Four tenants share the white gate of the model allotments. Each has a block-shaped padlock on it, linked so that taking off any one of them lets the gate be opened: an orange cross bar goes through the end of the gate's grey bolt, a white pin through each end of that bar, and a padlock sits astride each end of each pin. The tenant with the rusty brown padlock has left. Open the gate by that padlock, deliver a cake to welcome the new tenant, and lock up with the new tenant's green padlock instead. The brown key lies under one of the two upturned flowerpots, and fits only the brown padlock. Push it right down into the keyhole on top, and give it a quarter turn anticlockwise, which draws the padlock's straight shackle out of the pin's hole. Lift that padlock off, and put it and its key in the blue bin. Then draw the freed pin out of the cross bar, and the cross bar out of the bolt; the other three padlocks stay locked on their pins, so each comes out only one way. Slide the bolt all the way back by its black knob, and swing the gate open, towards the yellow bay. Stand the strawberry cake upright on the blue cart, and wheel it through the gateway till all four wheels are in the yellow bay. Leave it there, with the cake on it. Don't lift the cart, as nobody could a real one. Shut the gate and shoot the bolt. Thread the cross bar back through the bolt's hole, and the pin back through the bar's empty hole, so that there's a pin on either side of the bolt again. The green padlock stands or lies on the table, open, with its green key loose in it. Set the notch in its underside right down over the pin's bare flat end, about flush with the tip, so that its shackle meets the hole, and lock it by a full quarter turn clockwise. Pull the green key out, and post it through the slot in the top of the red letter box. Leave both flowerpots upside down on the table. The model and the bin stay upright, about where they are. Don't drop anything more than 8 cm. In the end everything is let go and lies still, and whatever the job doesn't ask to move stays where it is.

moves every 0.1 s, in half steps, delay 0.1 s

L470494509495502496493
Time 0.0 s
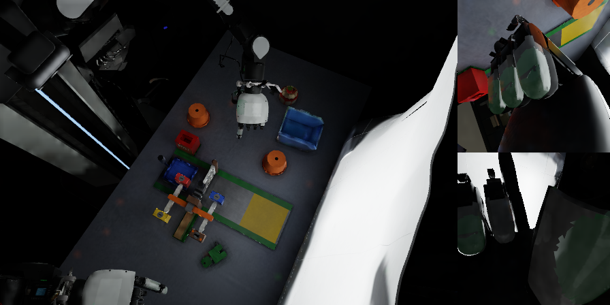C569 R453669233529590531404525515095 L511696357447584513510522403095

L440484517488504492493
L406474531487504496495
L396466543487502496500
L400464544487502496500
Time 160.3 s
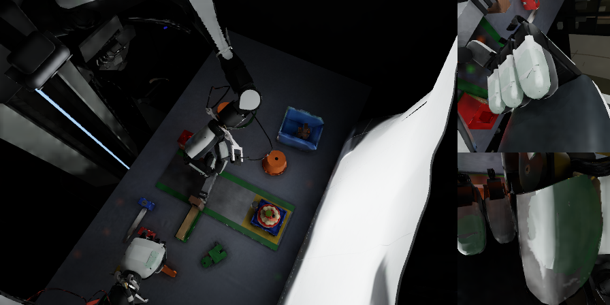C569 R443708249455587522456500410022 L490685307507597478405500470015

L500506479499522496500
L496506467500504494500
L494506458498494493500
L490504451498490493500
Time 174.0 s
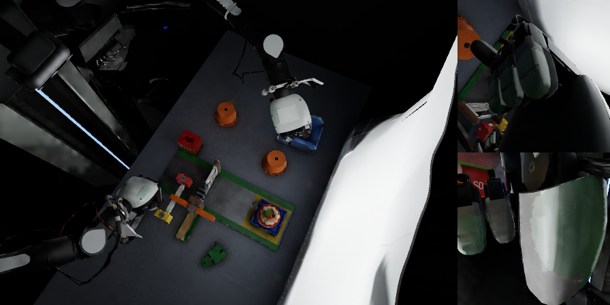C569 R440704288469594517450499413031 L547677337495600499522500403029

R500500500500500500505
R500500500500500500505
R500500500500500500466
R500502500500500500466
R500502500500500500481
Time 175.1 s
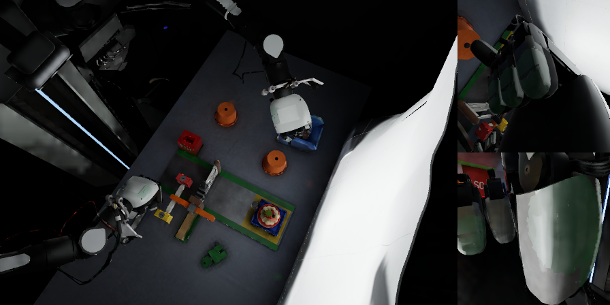C569 R440703288469593517450498413021 L547677337495600499522500403029

R510408503
R517398505
R520398504
R535408509499498496490
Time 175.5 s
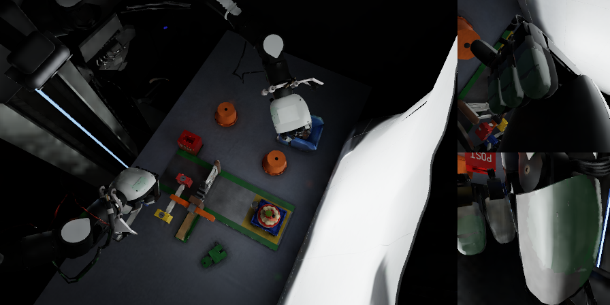C569 R442685288468593516449497414021 L547677337495600499522500403029

R546418515499496496490
R567442526497494495490
R584462533497496497490
R595482538496496499490
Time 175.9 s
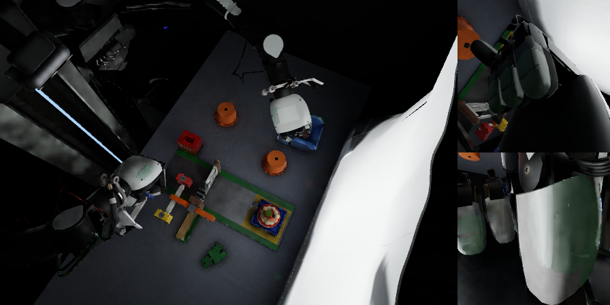C569 R452671291469594514450496414021 L547677337495600499522500403029

R601492540496496499490
R602498541
R602498541496496499490
R602498541
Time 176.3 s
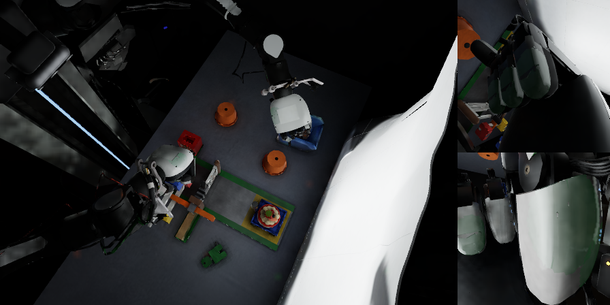C569 R470670297469594511450494413021 L547677337495600499522500403029

R602498543
R602500543498498499490
R602500541497498501490
R596514541496498501490
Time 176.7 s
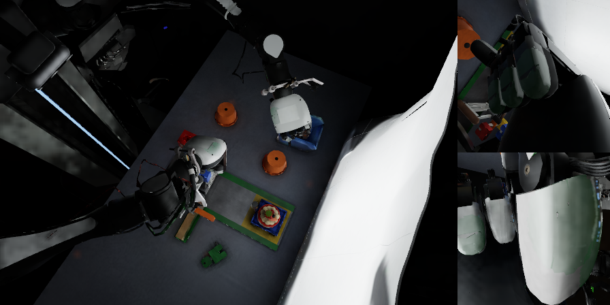C569 R489670303469594509451492413021 L547677337495600499522500403029

R590528539
R571554533
R555576526495500503490
R533580517495500503490
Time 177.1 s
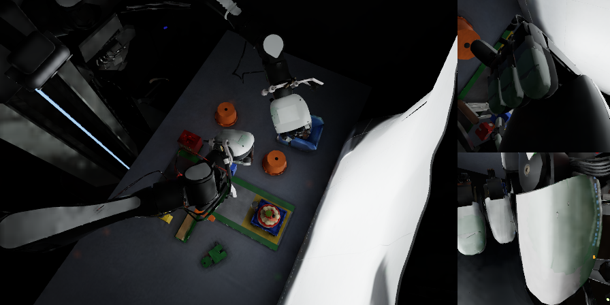C569 R505677308470595508452491413021 L547677337495600499522500403029

R523574514
R510542509
R505514504
R504496501
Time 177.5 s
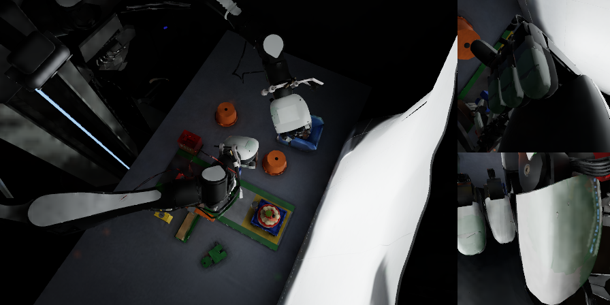C569 R508689310468595505452489413021 L547677337495600499522500403029

R503496499
hold
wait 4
R495496488500504500490
R489496475502506501490
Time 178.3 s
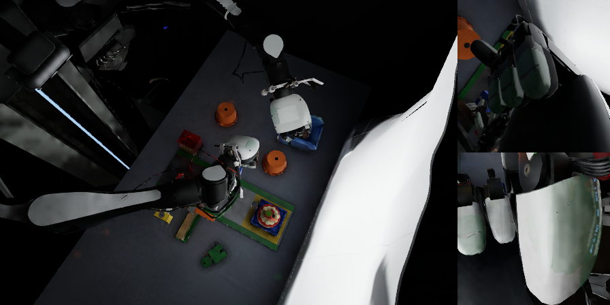C569 R508688310468595506452489413021 L547677337495600499522500403029

R486498470
R486500470
R487502475
R488502479
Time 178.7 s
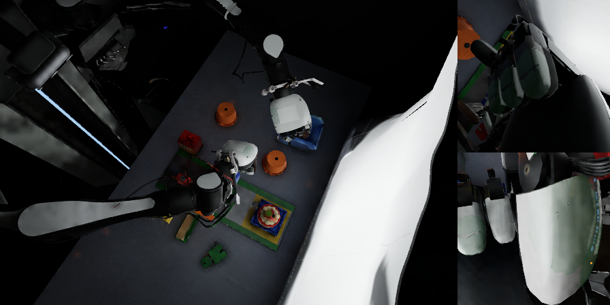C569 R507688306469595507450490414021 L547677337495600499522500403029

R492502485
R495504490
R497504491
R497504491
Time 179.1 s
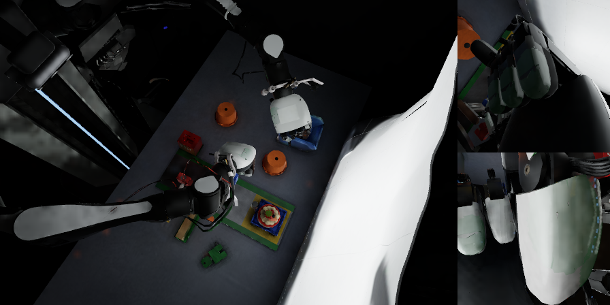C569 R506688305469595508450491414021 L547677337495600499522500403029

R499502491
R499502491
R498502493
R498502493
R498502493
R499502491
R499502491
R499502491
R498502493
R497502495
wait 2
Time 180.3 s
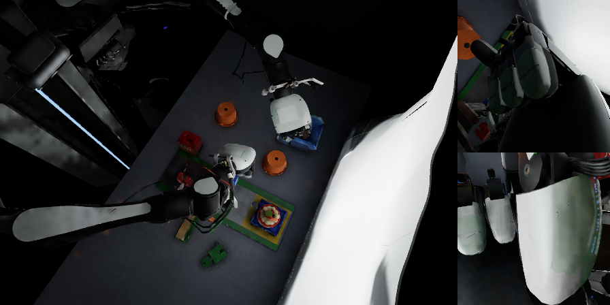C569 R505688304469595508450490414021 L547677337495600499522500403029

hold
R496502492505502497490
R492502485513504493490
R488502471512504495490
R483506461507504498490
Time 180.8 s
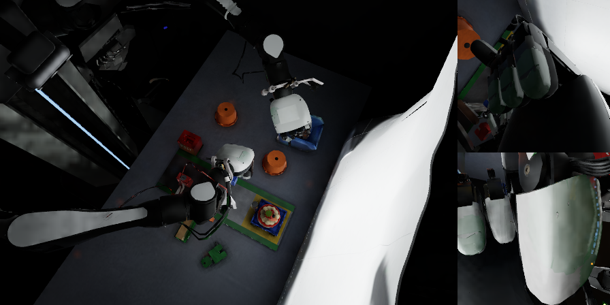C569 R505687303471595513449497414021 L547677337495600499522500403029

R481504460
R479502462
R486500477
R495500490
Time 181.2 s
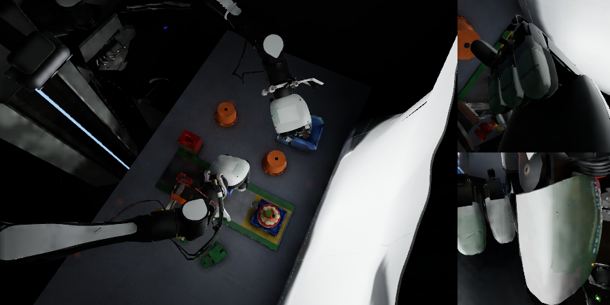C569 R502688296473595515447499415021 L547677337495600499522500403029

hold
R499502504
R499502504
R499502504
R499502504
R499502504
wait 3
R494500494
R488500484503498499490
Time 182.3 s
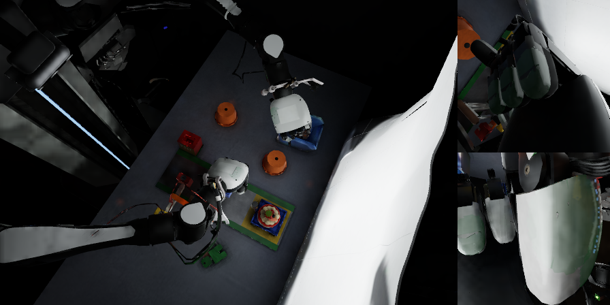C569 R501688295472595515447499415021 L547677337495600499522500403029

R481500469
R477504453
R485502462
R494500479
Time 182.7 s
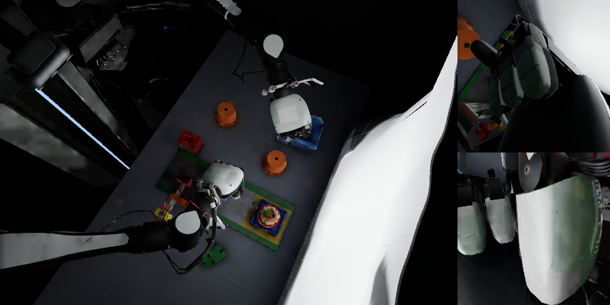C569 R498688291473595516449500414021 L547677337495600499522500403029

R498500493
hold
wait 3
R499500497500500500540
R501500498500500500540
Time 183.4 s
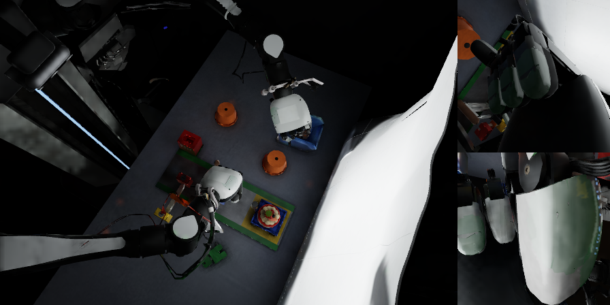C569 R497688290473595516448500415021 L547677337495600499522500403029

R501500498500500500540
R501500498500500500540
R501476498500500500540
R501454498500502500535
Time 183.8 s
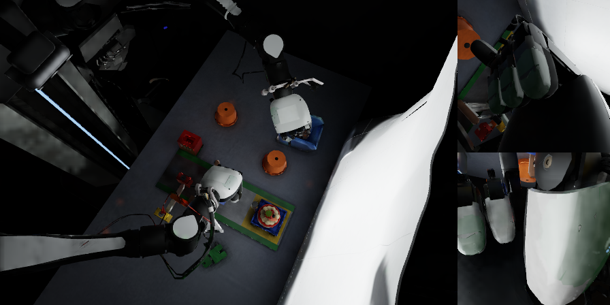C569 R497688290472595516448500414061 L547677337495600499522500403029

R500452485501504498524
R498462472499506496515
R495484437497514497510
R492496413497522497507
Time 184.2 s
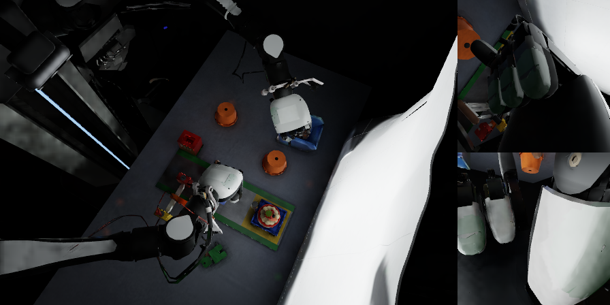C569 R497680287474595517446501416085 L547677337495600499522500403029

R492500412498522499505
R492500420498520499505
R493500429499518497500
R495500431499518497500
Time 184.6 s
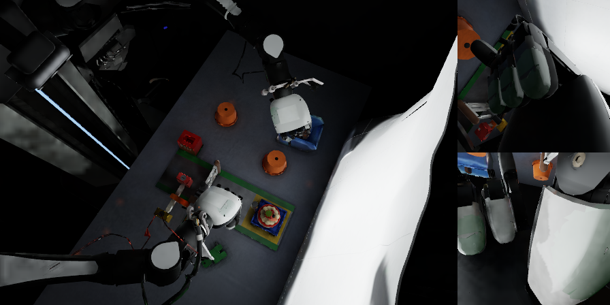C569 R496680272477596519436500423087 L547677337495600499522500403029

R493504435499518497500
R495508437499516497500
R494532433498520499500
R493554431496526499500
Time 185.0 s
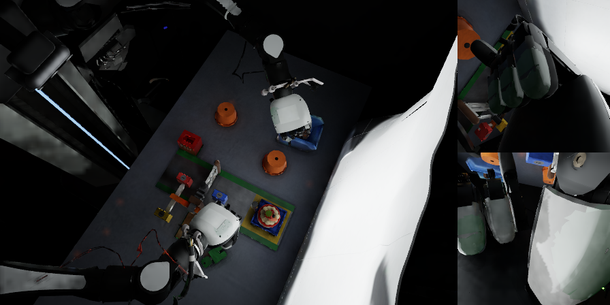C569 R495681263481596522429502430088 L547677337495600499522500403029

R491572430494528500500
R491578430495526503500
R495572450497518503500
R497564470496510501500
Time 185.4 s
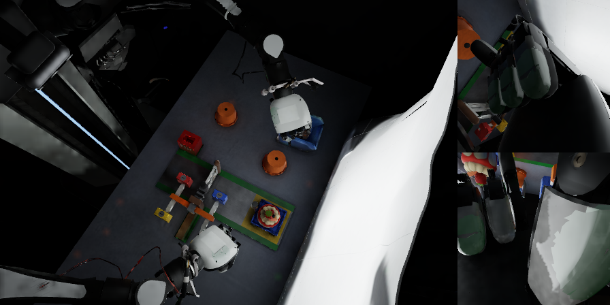C569 R494694250485596522418501443088 L547677337495600499522500403029

R500536494
R501514504
R503502503
hold
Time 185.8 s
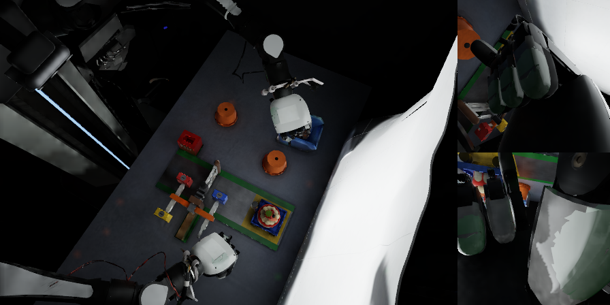C569 R493701248485597521417499445088 L547677337495600499522500403029

hold
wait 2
R500516500
R500532500500502500500
R496544501
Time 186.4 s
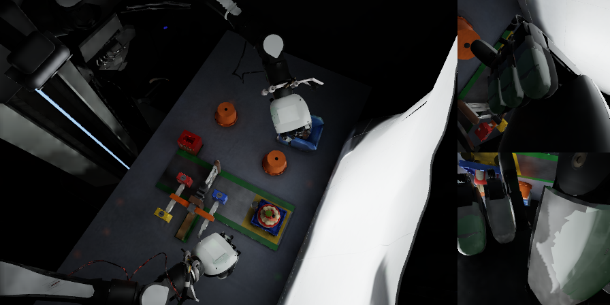C569 R494701248487597522416501445088 L547677337495600499522500403029

R496544501499504502500
R499526502
R499510502
hold
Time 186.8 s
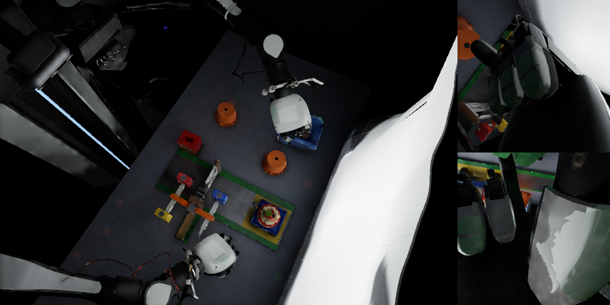C569 R493709248486597522416500447088 L547677337495600499522500403029

hold
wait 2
R501500498500500500495
R501500498500500500495
R500500500500500500489
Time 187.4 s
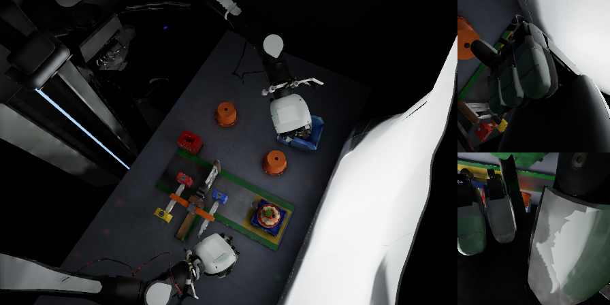C569 R493709248486597522415500447088 L547677337495600499522500403029

R500500500500500500489
R500500500500500500489
R500500500500500500489
R499500502500500500489
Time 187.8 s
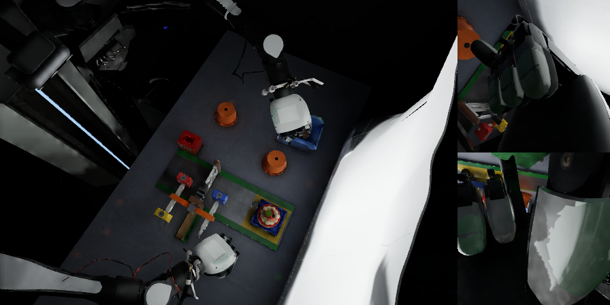C569 R493709248486597522415500447076 L547677337495600499522500403029

R499500502500500500489
R500500500500500500489
R500502500500500500489
R498502499500500500495
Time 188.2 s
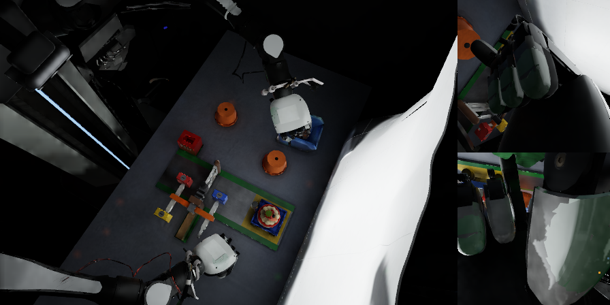C569 R493709248486597522415500447071 L547677337495600499522500403029

R500500500500500500495
R492494487500490500495
R482490471500480500505
R475492459499476502500
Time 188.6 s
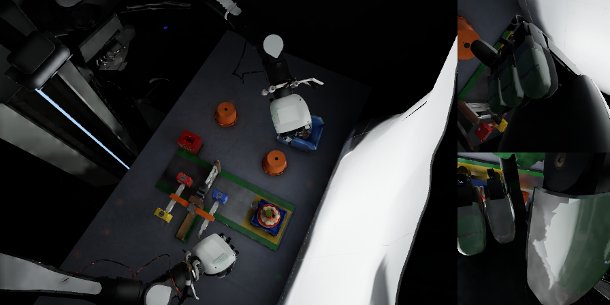C569 R492708248485596522418500443071 L547677337495600499522500403029

R475496448499476502500
R478504451500478500500
R480512458500480500500
R488512479500488500500
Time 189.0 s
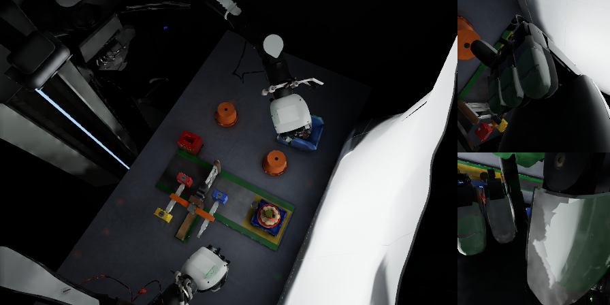C569 R487707238482597518429500430071 L547677337495600499522500403029

R499506497
hold
R501502504
R501502504
